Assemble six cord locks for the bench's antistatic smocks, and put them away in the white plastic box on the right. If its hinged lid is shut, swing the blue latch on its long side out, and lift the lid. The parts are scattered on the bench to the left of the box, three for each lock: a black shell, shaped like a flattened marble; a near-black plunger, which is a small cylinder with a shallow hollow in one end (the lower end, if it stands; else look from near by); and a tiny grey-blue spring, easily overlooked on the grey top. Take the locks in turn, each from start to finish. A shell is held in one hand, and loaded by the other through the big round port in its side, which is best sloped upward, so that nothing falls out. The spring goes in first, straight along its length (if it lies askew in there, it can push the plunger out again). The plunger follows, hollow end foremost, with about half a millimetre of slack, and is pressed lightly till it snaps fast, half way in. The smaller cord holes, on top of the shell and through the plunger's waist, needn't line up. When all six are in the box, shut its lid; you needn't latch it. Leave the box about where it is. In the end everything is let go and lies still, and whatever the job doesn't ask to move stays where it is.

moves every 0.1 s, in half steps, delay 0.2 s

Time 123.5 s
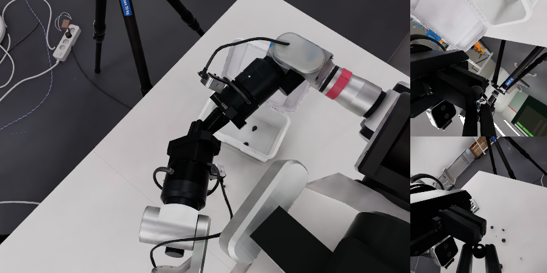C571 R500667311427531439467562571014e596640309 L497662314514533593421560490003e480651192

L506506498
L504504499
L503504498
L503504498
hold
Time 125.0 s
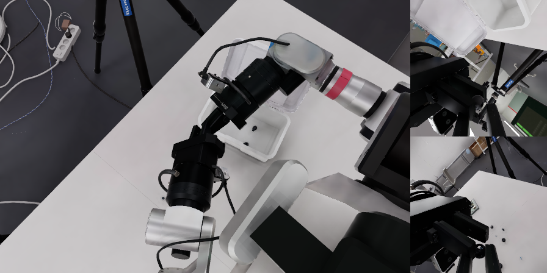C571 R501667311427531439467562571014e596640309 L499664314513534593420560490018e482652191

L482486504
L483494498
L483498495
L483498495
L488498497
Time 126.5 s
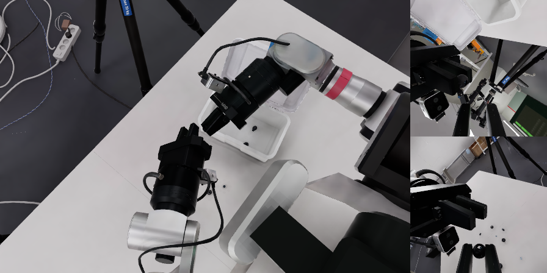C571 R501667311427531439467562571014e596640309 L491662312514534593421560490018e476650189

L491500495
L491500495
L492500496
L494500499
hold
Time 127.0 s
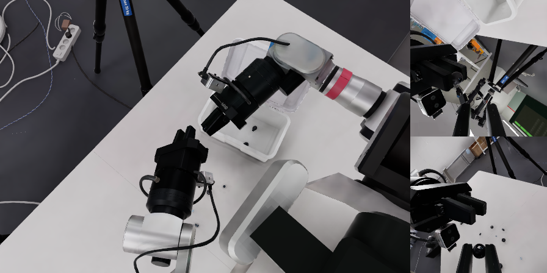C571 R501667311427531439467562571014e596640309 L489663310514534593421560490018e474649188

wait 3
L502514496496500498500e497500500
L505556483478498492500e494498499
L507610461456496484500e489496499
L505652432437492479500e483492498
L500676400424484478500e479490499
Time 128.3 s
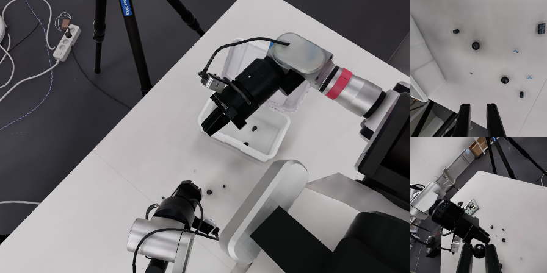C571 R501667311427531439467562571014e596640309 L485717272510593535446535423018e467646187

L460548379451474509500e486492498
L473524427471484508500e490494497
L488510469488494504500e497498500
L498502494
hold
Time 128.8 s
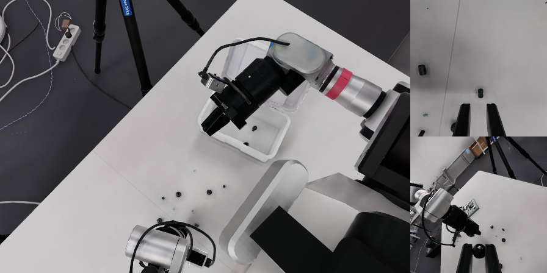C571 R501667311427531439467562571014e596640309 L477728246501600500462500408018e464644187

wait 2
L505506496
L509510495
L513512494
L513510497
L510510497e492496506
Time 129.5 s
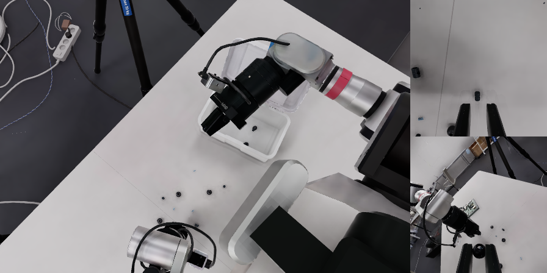C571 R501667311427531439467562571014e596640309 L478730245500600499462499408018e464644187

L510508497e488494507
L505506496
L503504498
L504504499
L506506498
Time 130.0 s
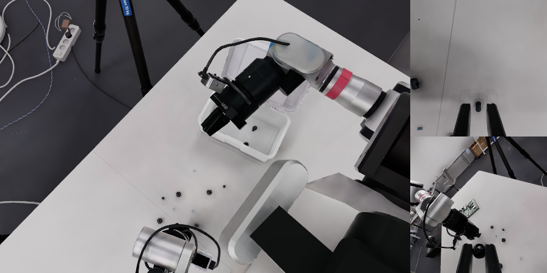C571 R501667311427531439467562571014e596640309 L480731245500600499462499408018e464644187

L509508498
L510508497e495498507
L510508497e493496508
L503504500
L500504500
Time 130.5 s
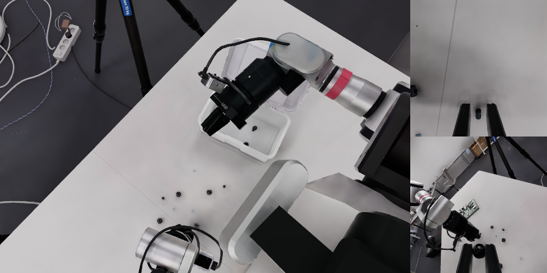C571 R501667311427531439467562571014e596640309 L481733244500600499462500408018e464644188

L501506502
L503510500
L504506502
L501504502
L501504502
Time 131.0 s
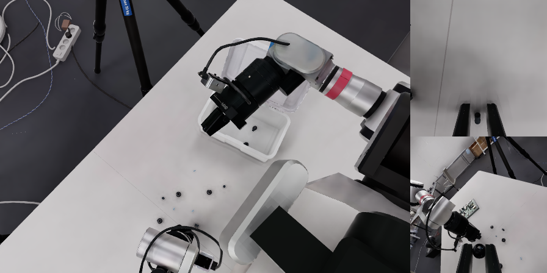C571 R501667311427531439467562571014e596640309 L481735244500600499462499407018e464644189

L503502500500502500489
L504500502500502500489e494496505
L504500502500502500494e494496505
hold
hold
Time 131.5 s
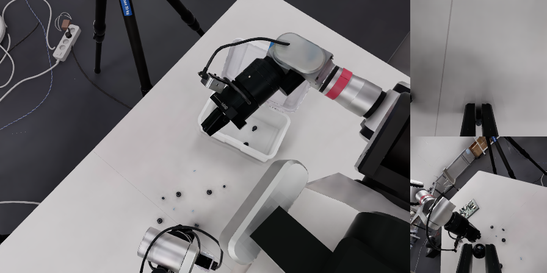C571 R501667311427531439467562571014e596640309 L481735244500600499461499408006e464644189

hold
L502500499500500500507
L500500500
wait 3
L500488500500500500490
L500476500
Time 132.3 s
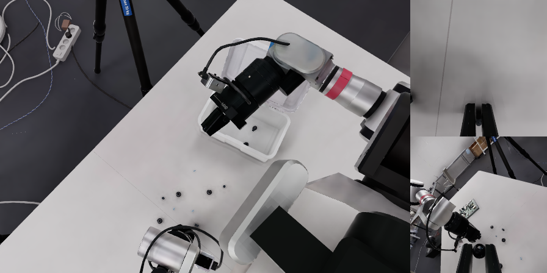C571 R501667311427531439467562571014e596640309 L481735244500600499461499408006e463643189

L498480501
L497478502
L497474502
L497478502
L498490501e485490504
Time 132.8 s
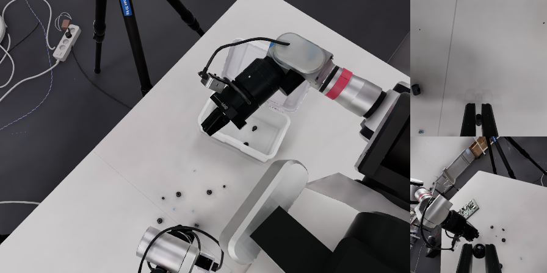C571 R501667311427531439467562571014e596640309 L481730244500600499461499408006e461642188

Le488492507
hold
hold
hold
L501498504502496499495e500500500
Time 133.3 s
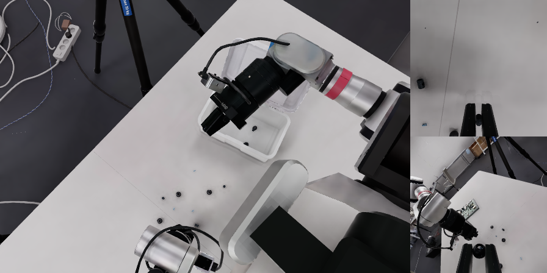C571 R501667311427531439467562571014e596640309 L481728244500600499461499408006e459641189

L506496511505490496495e502500499
L513490520508484494495e503502498
L522486528511476491495e506504495
L530480538513470487495e509506495
L533474545516464485495e511508494
L534468552518458481495e512508493
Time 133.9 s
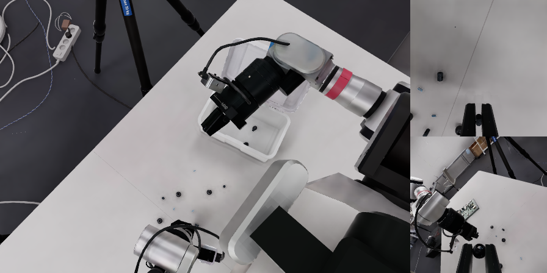C571 R501667311427531439467562571014e596640309 L484726249504600506475507403006e460641188

L535462557520452477495e514508492
L536456561521448475495e515508490
L534450562519448472495e517510492
L530444563519446469495e517510492
L523438564520444467495e517508489
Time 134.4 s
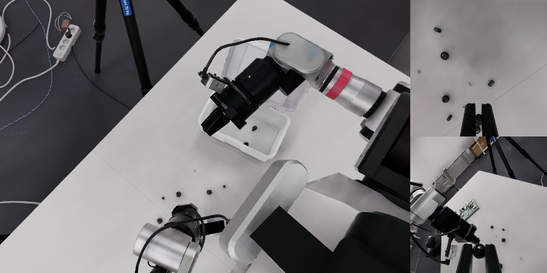C571 R501667311427531439467562571014e596640309 L492717263516595527520523405006e463643186

L520436561518446465495e517508489
L513432558519446462495e517508489
L509430554517448461495e518508488
L503430549516452462495e517508489
L500430546516456462495e515506490
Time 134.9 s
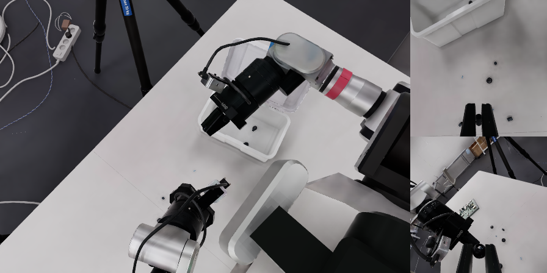C571 R501667311427531439467562571014e596640309 L497700278524582552571522433006e467645184

L495434539514458463495e515506490
L493438533513464464495e515506490
L491444527512468470495e514504492
L492452522510474474495e511504494
L492462516508480478495e509504495
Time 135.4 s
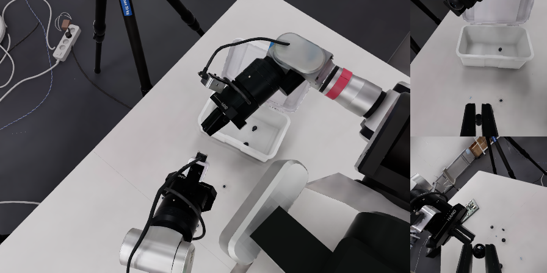C571 R501667311427531439467562571014e596640309 L496684289525566571594500466006e470646181

L494472512505484483495e508502497
L498484507503492490495e506502498
L500492503e503502498
hold
hold
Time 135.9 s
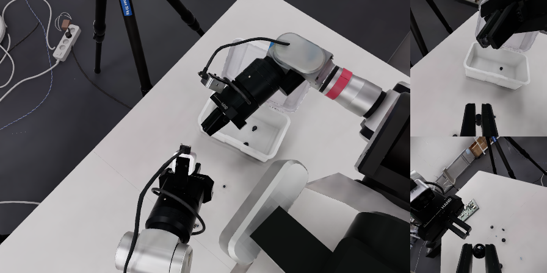C571 R501667311427531439467562571014e596640309 L495676292524558578597487480006e472647180

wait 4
L497494510503494495495e507504502
L492480535508480478495e516508513
L484462561513464459495e526514526
L477448574518458445495e532516534
L474446574521458443495e533514535
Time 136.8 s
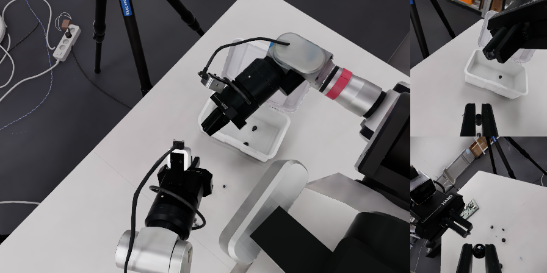C571 R501667311427531439467562571014e596640309 L494673297522552582597476489006e474648182

L476454560516464449495e529512530
L486470537510478467495e520508522
L492486516506492488495e509502508
L495498504
hold
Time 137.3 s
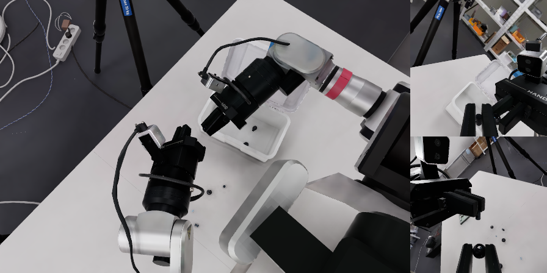C571 R501667311427531439467562571014e596640309 L489662311514533593580440509006e481651189

hold
hold
L508500507488504492495
L520498512478508482495
L516492513486506486495
L516494513487508487495e462486533
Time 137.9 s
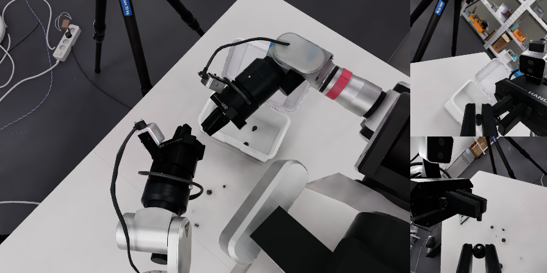C571 R501667311427531439467562571014e596640309 L491662312519539590576436512006e479650192

L518498514479508483495e453480540
L514496512483508488495
L513502507487506490495
L512508503486506488495
L515504503484506487495e471482525
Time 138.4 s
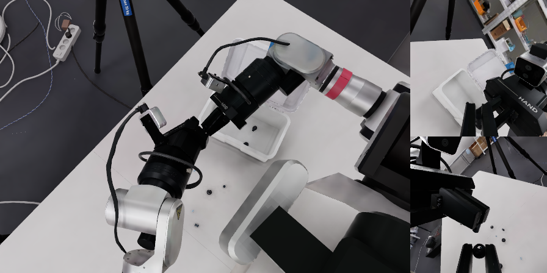C571 R501667311427531439467562571014e596640309 L494661315529547584569429516006e472647200

L514504504486506488495e469480525
L507504502491504495495
L504506499
L506508495
L508510494
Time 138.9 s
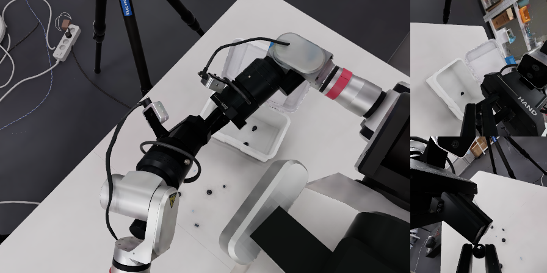C571 R501667311427531439467562571014e596640309 L497662315536552577563425521006e467644205

L509510495e491496495
L508506497e488494497
L505506496
L504506499
L504508499
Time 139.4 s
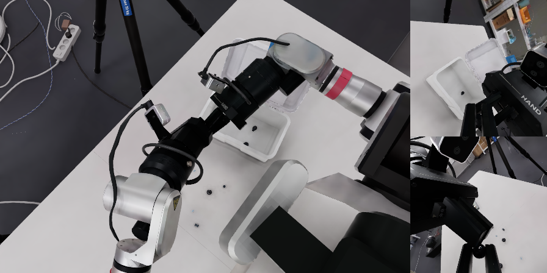C571 R501667310427531439467562571014e596640309 L498664315536552577563425521006e467644204

L504508499
L503508500
L503510500500502503495
L504508502
L504508502501500502495
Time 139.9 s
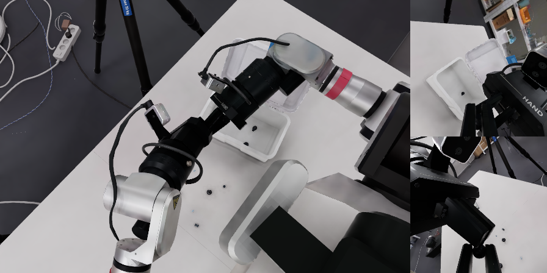C571 R501667310427531439467562571014e596640309 L498664315536552578564426521006e467644204

L504506499504498505495
L505506496505498506495
L503506495508498507495
L503506495508496507495
L503506495506496508495
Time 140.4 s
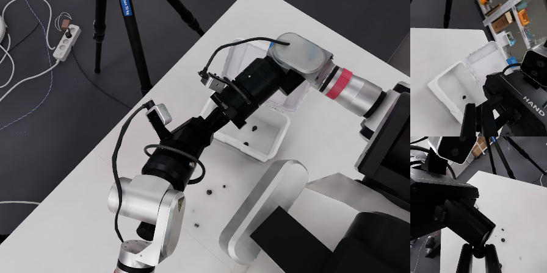C571 R500667311426531440467561572014e596640309 L498664316533550580566427518006e468645203

L505506496505496506495e506504488
L505506496505498506495e504504489
L505506493505498506495
L505506493507498505495
L505506496507498505495
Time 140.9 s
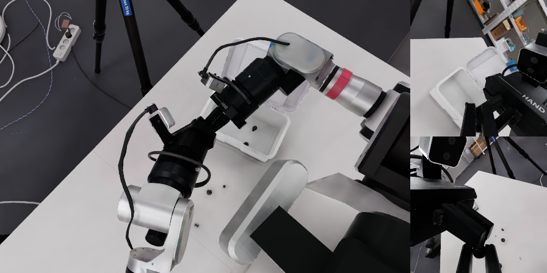C571 R500667311426531440467561572014e596640309 L498664316527546585570430515006e470647200

L505506496505498506495
L506506495506496508495
L506506495506496508495
L506506495505498506495
L506506495507498505495e507504489
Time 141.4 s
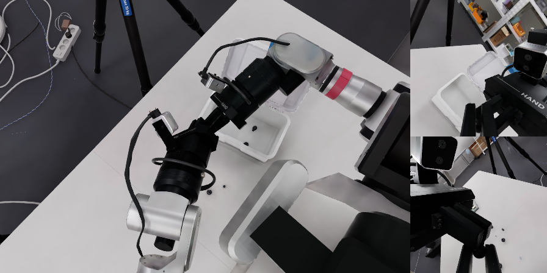C571 R501667311427531440467562572014e596640309 L498664315521540589574434512006e474649197

L505504496507498505495
L506506495504498505495
L506506495
L505504496502500503495
L503500498505498503495
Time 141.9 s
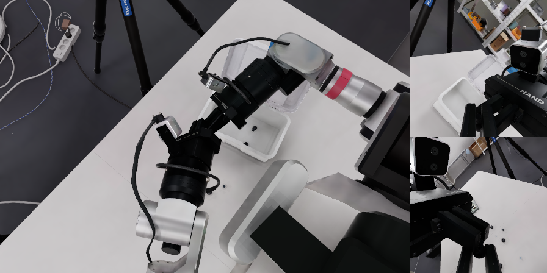C571 R500667311427531440467562572014e596640309 L498664315517536592577437511006e477650194

L503502498505498503495
L503502498
L503502498502498503495
L503502498504498505495
L503504498
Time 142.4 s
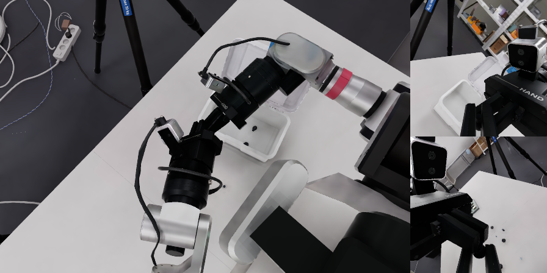C571 R500667310427531439467562571014e596640309 L498663314514533593579439509006e479651193

L503504500
L503504500
L503504500
L502504499
hold
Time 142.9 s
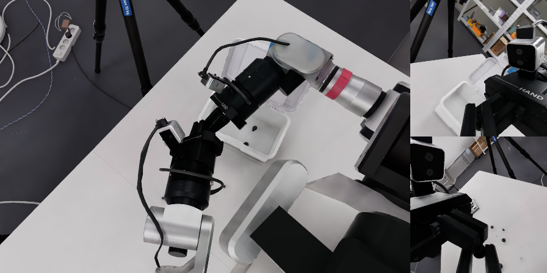C571 R501667310427531439467562571014e596640309 L499664314514532594579440509006e481651192

hold
L502502499500500500514
L502502499500500500514
L502502499500500500510
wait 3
L495492504
L489488506
L486484508
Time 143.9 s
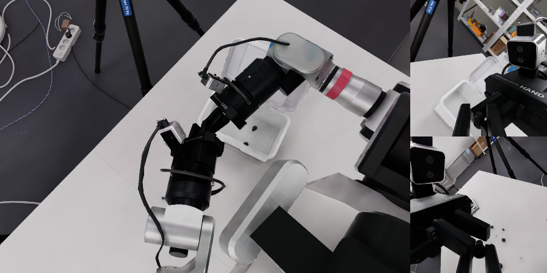C571 R501667310427531439467562571014e596640309 L499664314514532594580440509018e481651192

L488484507
L487488503
L483492498
L482494496
L485494497
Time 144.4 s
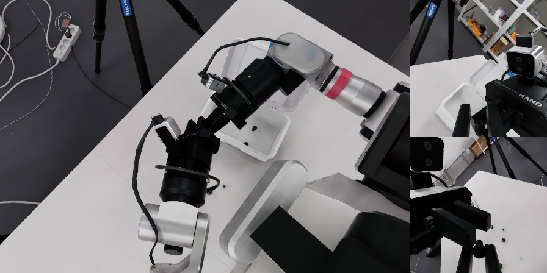C571 R501667311427531439467562571014e596640309 L496662315514532594580440509018e478650193

L489494499
L490496497
L489496496
L491498495
L491498495
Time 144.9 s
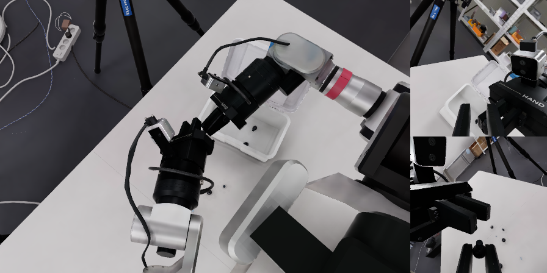C571 R501667311427531439467562571014e596640309 L493662314514533594580440509018e476649192

L492498496
L490498497
L492498496
L491498495
L491498495
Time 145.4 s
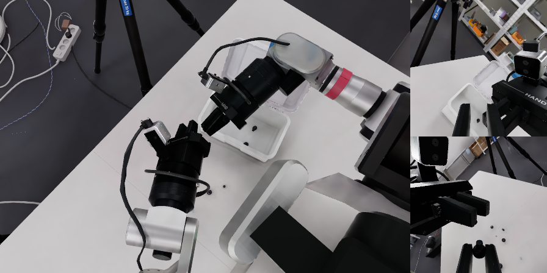C571 R501667311427531439467562571014e596640309 L491662313514533594580440509018e474649191

L489498496
L492498496
L492498496
L493498498
L494498499
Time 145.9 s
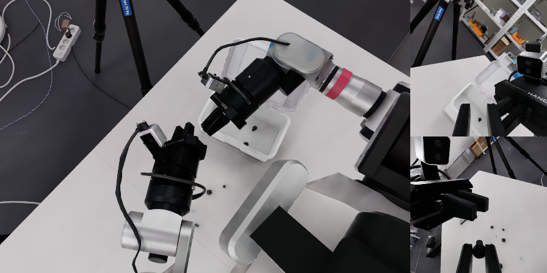C571 R501667311427531439467562571014e596640309 L490662312514533594579440509018e472648189

hold
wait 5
L504498499500502497500e497498500
L510492497501504492500e496498498
L521484494503508485500e495498494
L527474492507510479500e494496492
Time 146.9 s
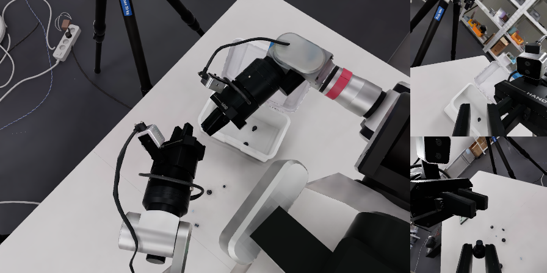C571 R501667311427531439467562571014e596640309 L489662311515532594578438508018e471648189

L528468488507510474500e491496489
L527462486506512469500e491496489
L524456486508510468500e493496488
L519450485510508467500e492494486
L514452486510506467500e492494486
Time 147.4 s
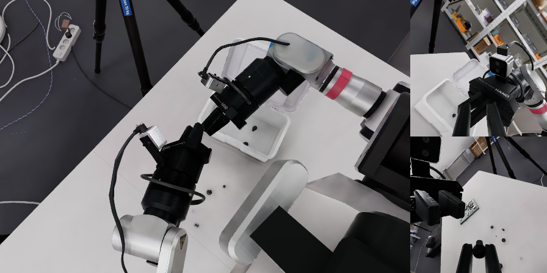C571 R501667311427531439467562571014e596640309 L496653309530521593563422497018e469647187

L507456487508504471500e491494489
L504464489507504477500e494496489
L501472492505502481500e497496492
L498484494503500488500e498498494
L499494496e499500496
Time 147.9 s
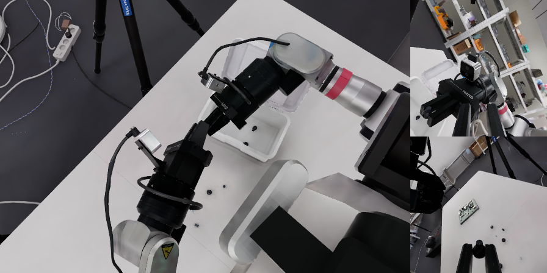C571 R501667311427531439467562571014e596640309 L499641306538505592540409488018e467645184

L500500500
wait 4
Le500500500
L501500502500500497500e498500501
L502498503501500494500e498500504
L504496505501500492500e497498505
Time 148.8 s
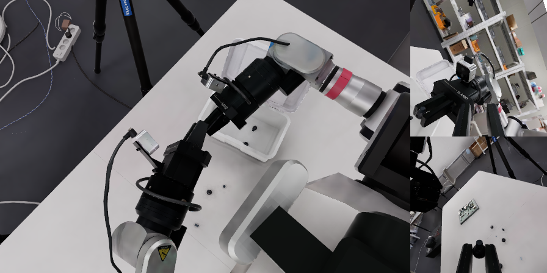C571 R501667311427531439467562571014e596640309 L499640305538502592536408487018e467645184

L502492506501500489500e495498507
L502492509502500486500e495498509
L499494511503498485500e493498511
L496496514502498483500e493498511
L494498515499496480500e493496513
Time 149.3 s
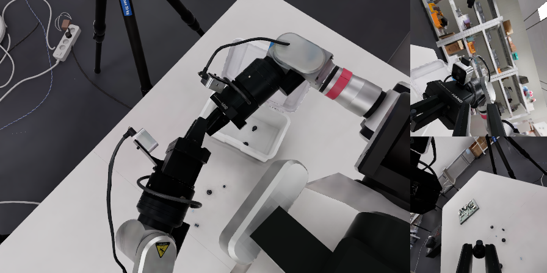C571 R501667311427531439467562571014e596640309 L499638307538497593527405486018e466645185

L489500519498494478500e491496515
L486506518495492478500e491496515
L481512521493490478500e490494516
L477520523493488478500e488494517
L471528525489486476500e489494519
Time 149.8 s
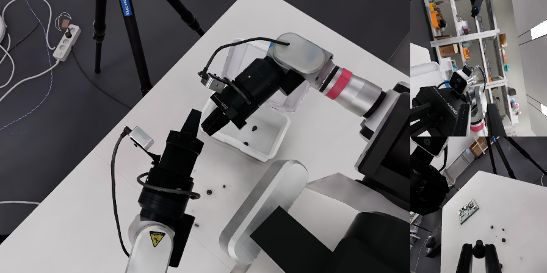C571 R501667311427531439467562571014e596640309 L496638311531492595509401489018e464644188

L467540526483484475500e485492520
L463550524481482479500e485490520
L461562521478482482500e488492517
L460572517475482481500e489492519
L460580511471480482500e489490519
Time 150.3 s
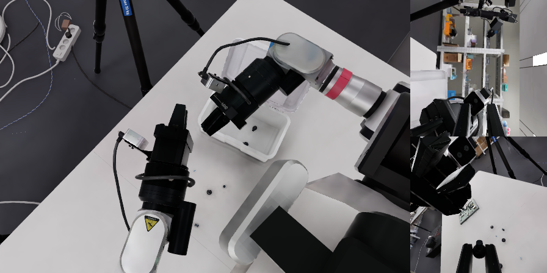C571 R501667311427531439467562571014e596640309 L487650318515502599488401503018e461642193

L461590505466480486500e488490520
L462598497463480489500e488490520
L463604489460480488500e489490519
L465608479458482490500e489490519
L469608471457484494500e489488519
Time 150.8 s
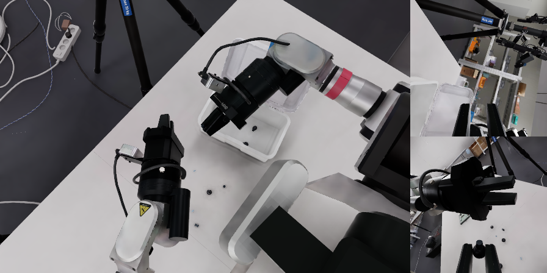C571 R501667311427531439467562571014e596640309 L478671319500527596473407526018e459640198

L473608460455486495500e489488519
L476604450454488493500e489488519
L477600442452488494500e491488517
L479592435453490496500e491488517
L487584429453492496500e492488516
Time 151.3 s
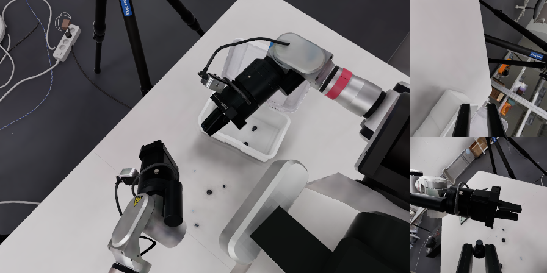C571 R501667311427531439467562571014e596640309 L470701307490567574460430559018e456637203

L489576425455494495500e492490516
L492566422457494494500e491490515
L492556422458496495500e493490513
L495546423461498495500e493490513
L497538426462498494500e493490513
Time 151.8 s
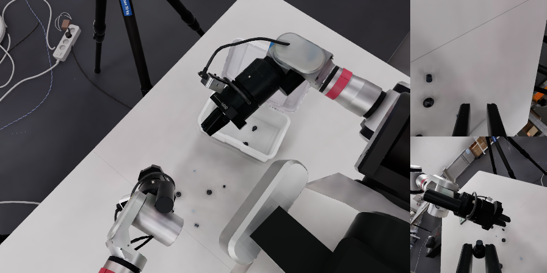C571 R501667311427531439467562571014e596640309 L467720287491591541453460579018e454635206

L498530430465498495500e494490512
L499522437468498495500e496492511
L501516443472500494500e496492511
L503512452478500495500e496492508
L500508459481500495500e497494505
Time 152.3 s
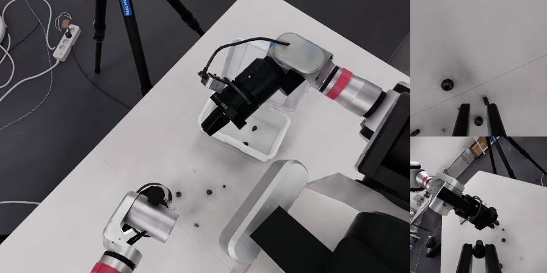C571 R501667311427531439467562571014e596640309 L468727270497599512450488586018e453632209

L498506466485500497500e497496505
L499502476489500499500e498496504
L498502484492500499500e500498503
L497500492e498498501
hold
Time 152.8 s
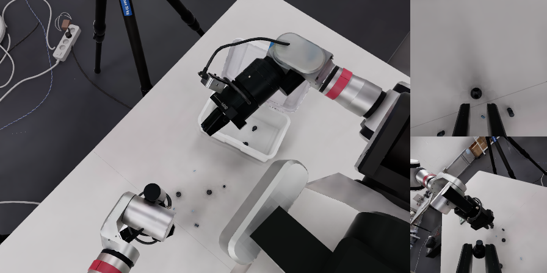C571 R501667311427531439467562571014e596640309 L468728263499600501450499587018e452631210

hold
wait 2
R500512497507496499490e498498507
R503540495525484496490e496488524
R513576494549468491490e492476545
R531604504568454489490e490464559
